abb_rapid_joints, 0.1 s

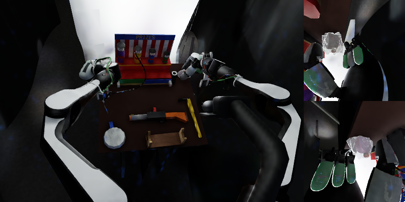R joints -26 -80 108 -51 -14 33, 612 -221 27, 24 84 -49, -90 38 20, 61, tips 44 114 71, 47 30 77, 21 76 6, 35 73 -11, 48 72 -25. L joints 22 -88 100 60 65 -68, 605 187 29, 60 -50 -62, 45 85 -25, 68, tips 29 -116 75, 30 -23 79, 20 -73 13, 36 -71 1, 49 -73 -16. Camera -34 159 800, 52 -20 -83, -16 -98 13
T_ROB_R: MoveAbsJ [-25.8,-80.1,108.5,-51.2,-14.5,32.7], vmax, fine, tool0;
T_ROB_R: g_MoveTo 60.8;
T_ROB_R: Set_thumb [43.7,114.3,70.8];
T_ROB_R: Set_index [46.6,29.7,76.5];
T_ROB_R: Set_middle [21.5,76.0,5.6];
T_ROB_R: Set_ring [34.6,73.5,-10.6];
T_ROB_R: Set_little [48.0,72.5,-25.0];
T_ROB_L: MoveAbsJ [21.6,-87.6,99.7,59.9,64.9,-67.6], vmax, fine, tool0;
T_ROB_L: g_MoveTo 67.7;
T_ROB_L: Set_thumb [29.3,-116.3,75.1];
T_ROB_L: Set_index [30.1,-23.0,78.8];
T_ROB_L: Set_middle [19.9,-73.1,13.3];
T_ROB_L: Set_ring [35.7,-71.5,1.3];
T_ROB_L: Set_little [48.9,-72.8,-15.9];

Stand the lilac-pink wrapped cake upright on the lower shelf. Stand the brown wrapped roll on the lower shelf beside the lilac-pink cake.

T_ROB_R: g_MoveTo 66.9;
T_ROB_R: Set_thumb [43.8,113.7,70.8];
T_ROB_R: Set_index [46.6,29.9,76.5];
T_ROB_L: MoveAbsJ [21.8,-87.7,99.6,60.1,64.3,-68.1], vmax, fine, tool0;
T_ROB_L: g_MoveTo 74.6;
T_ROB_L: Set_thumb [29.4,-115.9,75.1];
T_ROB_L: Set_index [30.1,-23.4,78.7];
